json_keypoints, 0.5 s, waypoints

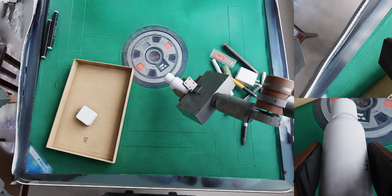R 541 -100 67, 44 52 -73, 77 -64 1, 40. L 460 451 92, 26 1 -96, 63 -76 17, 72. Camera 337 -16 758, 24 4 -97, 3 -100 -3
{"right": {"points": [487.3, -162.8, 154.5, 517.6, -80.7, 67.1, 563.6, -119.0, 67.5]}, "left": {"points": [427.9, 449.9, 207.8, 488.7, 416.0, 99.8, 430.6, 485.6, 84.4]}}

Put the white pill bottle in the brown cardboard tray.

{"right": {"points": [513.0, -5.0, 169.0, 562.1, 64.9, 84.2, 577.3, 51.9, 84.6]}, "left": {"points": [426.7, 449.9, 205.6, 487.5, 416.0, 97.6, 429.4, 485.7, 82.2]}}
